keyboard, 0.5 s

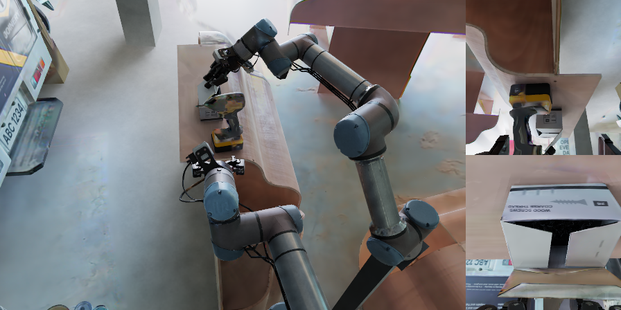R -89 870 1101, -71 70 -9, 11 -1 -99, 42. L -37 829 678, -6 53 84, -100 0 -7, 88. Camera 1272, 1 77 64, 100 -1 0

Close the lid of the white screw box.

R> d14 f22 w2 x1
